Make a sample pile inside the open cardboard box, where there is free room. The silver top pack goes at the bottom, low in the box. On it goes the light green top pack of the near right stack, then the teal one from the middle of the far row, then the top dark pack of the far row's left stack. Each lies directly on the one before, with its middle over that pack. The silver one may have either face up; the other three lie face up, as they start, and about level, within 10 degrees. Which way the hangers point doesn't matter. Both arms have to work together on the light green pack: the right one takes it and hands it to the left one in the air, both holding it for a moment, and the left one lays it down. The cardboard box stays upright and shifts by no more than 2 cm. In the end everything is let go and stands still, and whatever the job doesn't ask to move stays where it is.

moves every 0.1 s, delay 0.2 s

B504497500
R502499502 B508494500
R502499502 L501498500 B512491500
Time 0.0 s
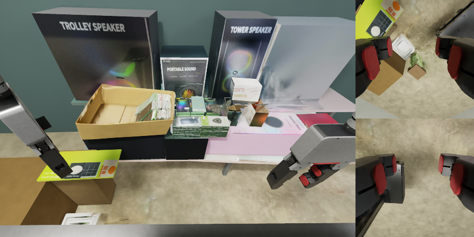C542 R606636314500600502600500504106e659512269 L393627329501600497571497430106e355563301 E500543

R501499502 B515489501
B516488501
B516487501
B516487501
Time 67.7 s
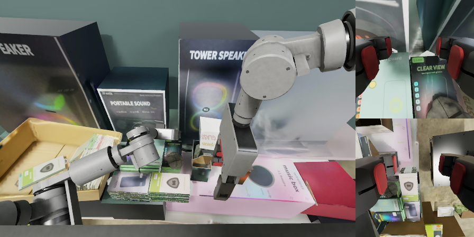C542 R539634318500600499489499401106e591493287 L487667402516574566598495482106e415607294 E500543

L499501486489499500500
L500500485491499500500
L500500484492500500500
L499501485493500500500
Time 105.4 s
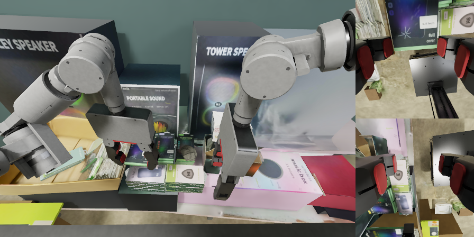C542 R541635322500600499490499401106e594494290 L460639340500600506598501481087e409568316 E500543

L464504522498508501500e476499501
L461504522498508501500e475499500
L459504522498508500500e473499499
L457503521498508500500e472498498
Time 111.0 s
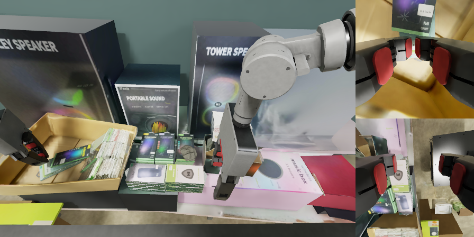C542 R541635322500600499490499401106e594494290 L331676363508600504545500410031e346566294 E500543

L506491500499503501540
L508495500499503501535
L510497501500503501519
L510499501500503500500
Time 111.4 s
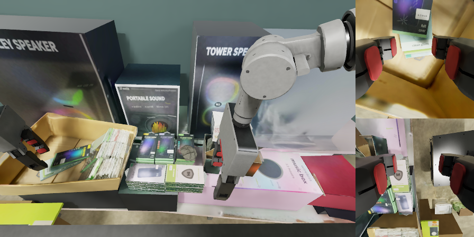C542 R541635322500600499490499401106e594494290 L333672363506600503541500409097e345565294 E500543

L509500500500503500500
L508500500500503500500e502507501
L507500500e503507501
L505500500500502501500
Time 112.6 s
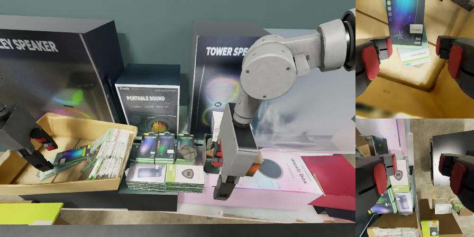C542 R541635322500600499490499401106e594494290 L342671364505600502533500405106e346568294 E500543

L502500500
L502500500
L503500500500501500500e504505502
L503500500e504505502
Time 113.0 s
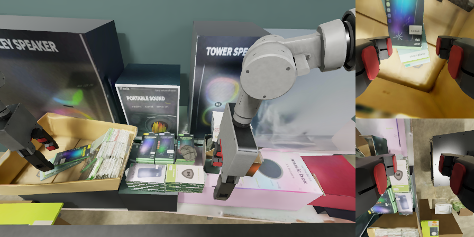C542 R541635322500600499490499401106e594494290 L343671364505600502532500405106e346569294 E500543

L502500500500501500500
L502500500
L502500500500501501500
L503500500
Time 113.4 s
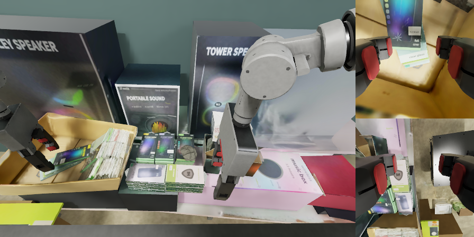C542 R541635322500600499490499401106e594494290 L344671364505600502531500405106e347570294 E500543

L503500500
L502500499499501500500
hold
hold
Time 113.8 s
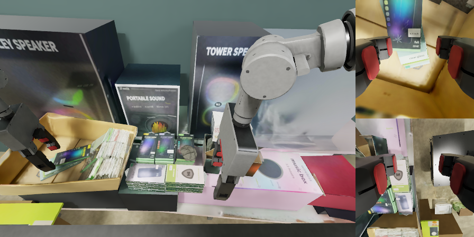C542 R541635322500600499490499401106e594494290 L345671364504600502530500405106e347571294 E500543

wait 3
B504502500
B508504500
B513505500
B516506500
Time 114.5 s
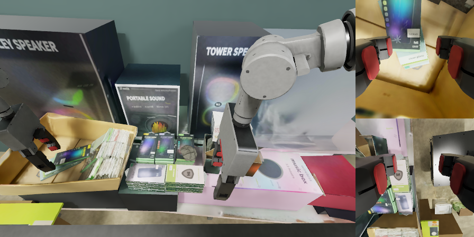C542 R541635322500600499490499401106e594494291 L345671364504600501530500405106e348570295 E500543

B518506500
B518506500
B518506500
B519506500
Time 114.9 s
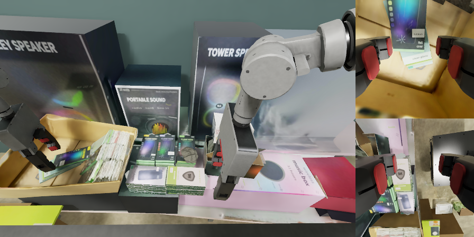C542 R541637319500600499490499401106e593496288 L345673361504600501530500404106e347572292 E500543

B519506500
B519506500
B519506500
B518506500
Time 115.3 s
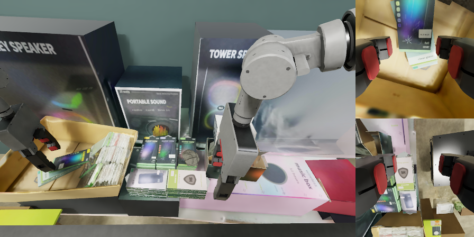C543 R541638318500600499489499401106e593497286 L345674362504600501529500404106e347573293 E500543

B518506500
B518506500
B518506500
B519506500
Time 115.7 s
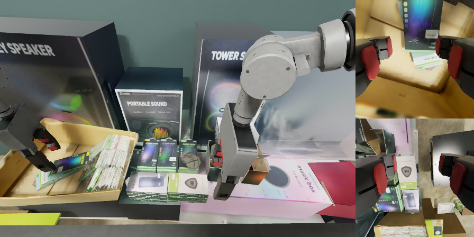C542 R539636320500600499490499401106e592495289 L343672362504600501530500405106e345572293 E500543

B519506500
B519506500
B514505500
B509504500
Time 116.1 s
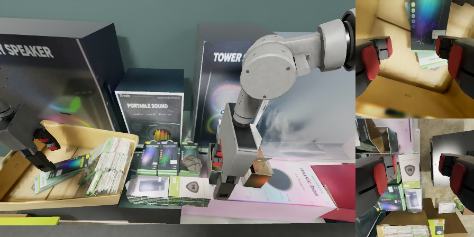C543 R534637318500600499489499401106e586496286 L337673360504600501530500404106e340572291 E500543

B505502500
hold
hold
hold
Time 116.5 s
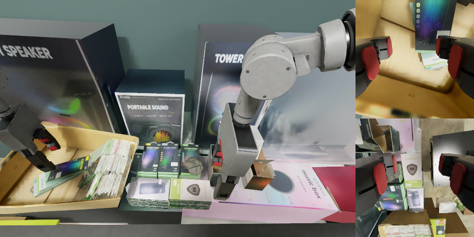C542 R544638319500600499489499401106e596497288 L348674362504600501529500404106e350573293 E500543

hold
L504509488497501499500e501503500
L512523465490501498500e505508502
L514525459488501498500e507509504
L508513478494501498500e504505502
L502503496
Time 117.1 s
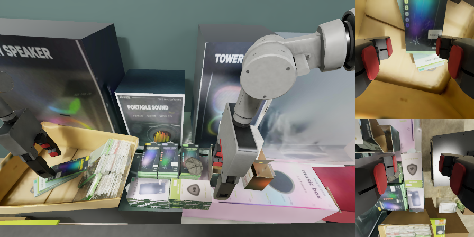C542 R544638319500600499489499401106e596497288 L350679353506600492528491405106e351575293 E500543

hold
hold
hold
hold
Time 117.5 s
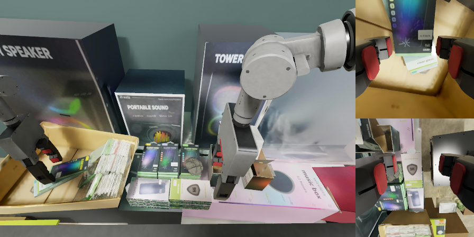C542 R544638319500600499489499401106e596497288 L352682349507599489527487405106e352576293 E500543

L499505501500499501500
L499509501
L499509500
L500507500
L500506500
L501506499
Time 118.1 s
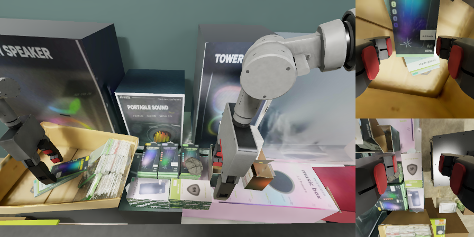C542 R544638319500600499489499401106e596497288 L352684350507599490528488405106e352577293 E500543

L501504499
L500502499
L500501500500500500495
L500501500500500500495
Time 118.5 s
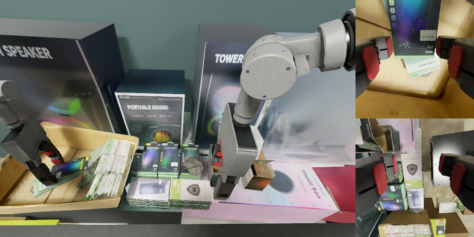C542 R544638319500600499489499401106e596497288 L352686350507599489528488405106e352578293 E500543

L500501500500500500495
L499501500500499500495
L500501500500499500495
L500501500500500500495
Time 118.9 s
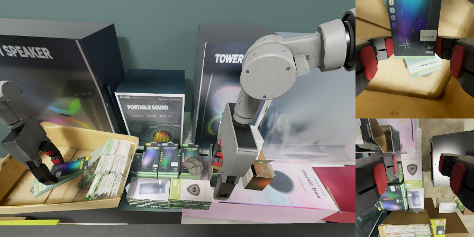C542 R544638319500600499489499401106e596497288 L352686350507599490528488405092e352579293 E500543

L500501500500500500495
L500501500500500500495
L500501500500500500495
L500501500500500500495
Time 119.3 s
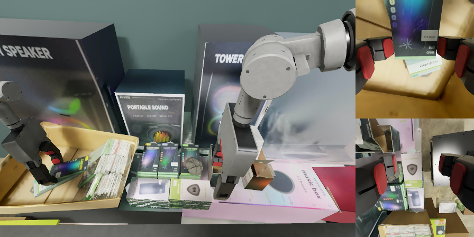C542 R544638319500600499489499401106e596497288 L352687350507599489529488405084e352579293 E500543

L500500500500500500495
L500500500500500500508
hold
hold
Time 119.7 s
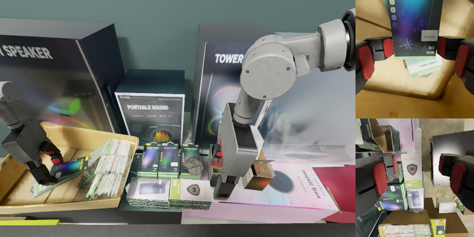C542 R544638319500600499489499401106e596497288 L352687350507599489529488405084e352579293 E500543

L497496499
L494493498
L493494496501499501500
L493497495501497502500
L494499494501496502500
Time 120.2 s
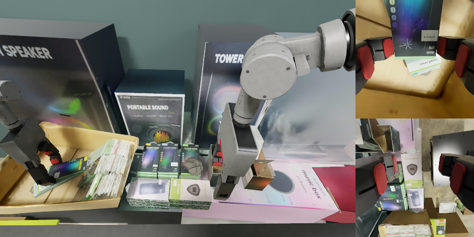C542 R544638319500600499489499401106e596497288 L350686349506599490529488405084e351578292 E500543

L495499495502497501500
L495499495502498501500
L495499495501498501500
L497500496
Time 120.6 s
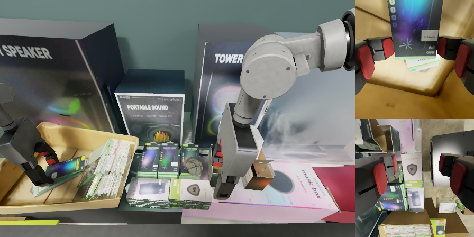C542 R544638319500600499489499401106e596497288 L348685348504600493533492406084e347580287 E500543

L497500497501498501500
L497500497501497501500
L497501496501498501500
L498501497501498501500
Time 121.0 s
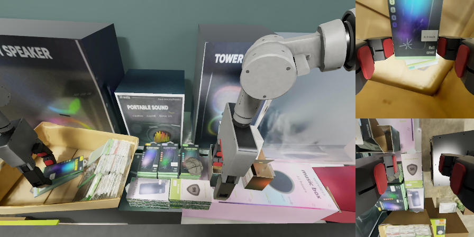C542 R544638319500600499489499401106e596497288 L347685346503600494536493407084e345581284 E500543

L498501497501498501500
L497500498
L497500498501499501500
L498500498
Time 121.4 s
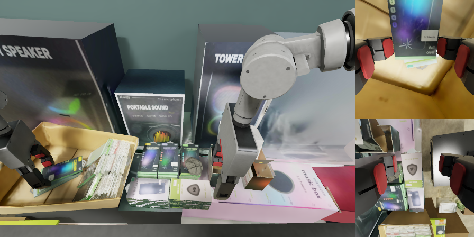C542 R544638319500600499489499401106e596497288 L346685345502600495538495408084e343582281 E500543

L499501497501498501500
L498500498
L498500498
L498500498501499501500
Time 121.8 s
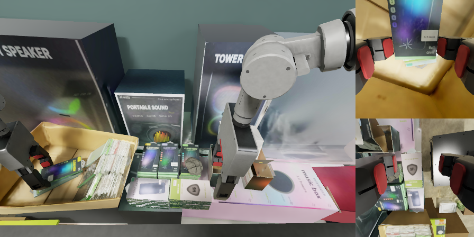C542 R544638319500600499489499401106e596497288 L345685344501600497540497409084e341583279 E500543

L498501498
L498501498501498501500
L498500498
L498500498
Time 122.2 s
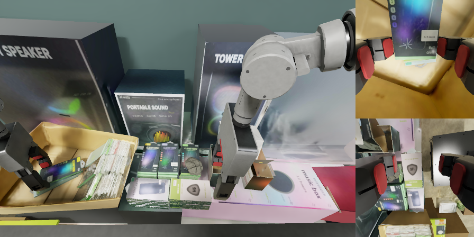C542 R544638319500600499489499401106e596497288 L344685343500600498542498409084e340583277 E500543

L499500499501499500500
hold
hold
hold
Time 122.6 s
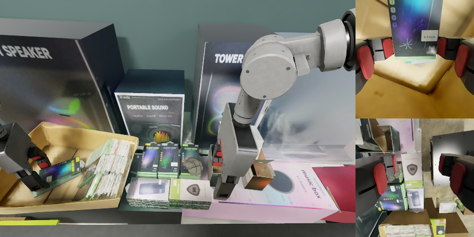C542 R544638319500600499489499401106e596497288 L344685343499600499543500410084e339583276 E500543

hold
L500504498500497500506
L500508495499494500500
L500509496499496500500
L500507500
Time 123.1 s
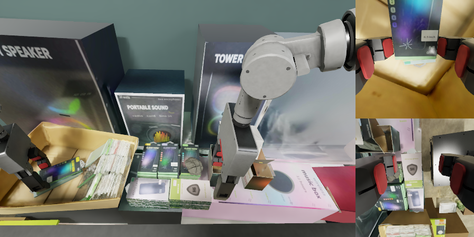C542 R544638319500600499489499401106e596497288 L344686342499600499546499411084e339584275 E500543

L500503500500500500535
L500500500500500500535
L500499500500500500520
L500498500
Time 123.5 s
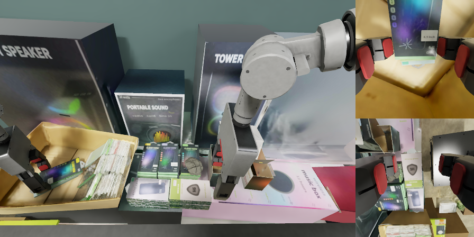C542 R544638319500600499489499401106e596497288 L343688342499600499548499412096e339585275 E500543

L500498500501500501500
L500499500502500501500
L500497500506500503500
L499494500508500505500
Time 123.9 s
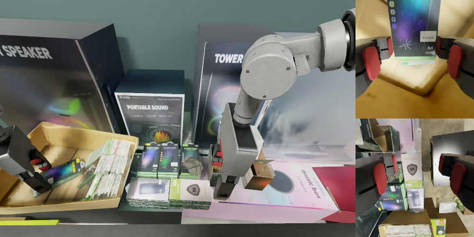C542 R544638319500600499489499401106e596497288 L344688342499600499548500412106e339585273 E500543

L499494498510500506500
L498494498511500507500
L499493498506500504500
L498491498
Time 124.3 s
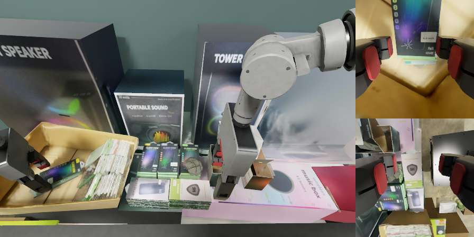C542 R544638319500600499489499401106e596497288 L344685342492599512548515413106e334585264 E500543

L499487500498500499500
L500486500495500497500
L499487501495500497500
L502493501
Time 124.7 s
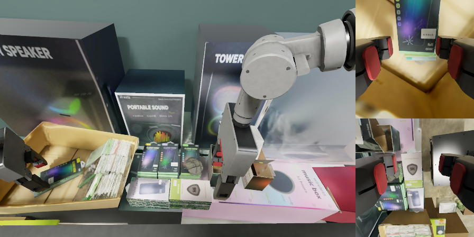C542 R544638319500600499489499401106e596497288 L343681342490599513548516414106e333583262 E500543

L501498501
hold
hold
hold
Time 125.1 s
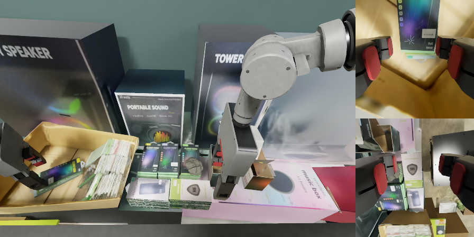C542 R544638319500600499489499401106e596497288 L343678342492599510548513413106e334582266 E500543

L501497501e501499503
L503487503499498499500e503497509
L507474505498497498500e507493519
L511462507497498497500e510487526
L515452507496499497500e512481530
L517445504496500497500e514476531
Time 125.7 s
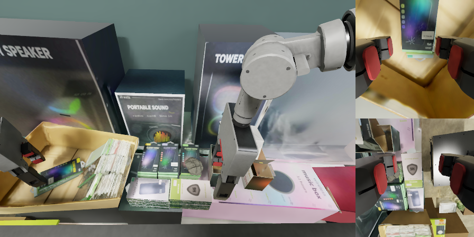C542 R544638319500600499489499401106e596497288 L345671343494600508550509414106e336579271 E500543

L518442501496501497500e514473528
L516445498497501498500e512472523
L513455496498502498500e510475517
L507472497e506484510
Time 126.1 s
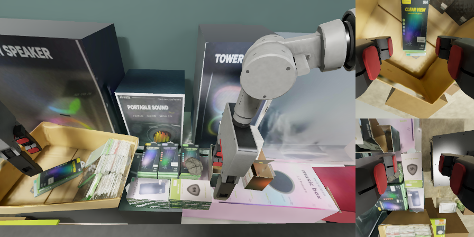C542 R544638319500600499489499401106e596497288 L352649344498600501551502414106e340571282 E500543

L503489499e503493504
L501498500
hold
hold
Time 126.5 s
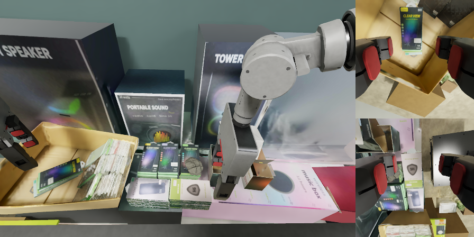C542 R544638319500600499489499401106e596497288 L354640343500600500549500413106e343565286 E500543

hold
hold
hold
hold
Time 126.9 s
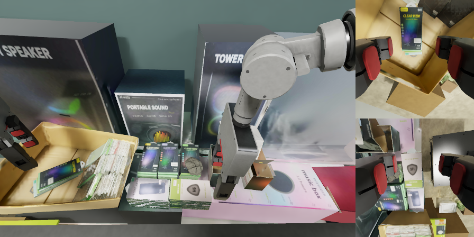C542 R544638319500600499489499401106e596497288 L354640343500600500549500413106e343565286 E500543

hold
hold
hold
hold
